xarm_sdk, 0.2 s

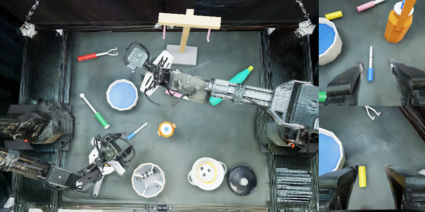R 212 63 118, 38 47 -80, 84 -53 9, 43. L -40 124 98, 54 -57 -62, -71 -71 3, 38. Camera -3 -5 843, 11 3 -99, 1 -100 -3
right.set_servo_cartesian([212.4, 63.1, 118.2, 173.7, -36.8, 61.5])
right.set_gripper_position(555)
left.set_servo_cartesian([-39.5, 124.0, 97.7, 177.3, -52.0, -43.0])
left.set_gripper_position(494)

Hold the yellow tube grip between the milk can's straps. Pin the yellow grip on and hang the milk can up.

right.set_servo_cartesian([207.3, 60.8, 102.3, 175.9, -31.9, 61.2])
right.set_gripper_position(545)
left.set_servo_cartesian([-42.2, 143.0, 71.4, 179.5, -51.2, -49.2])
left.set_gripper_position(500)
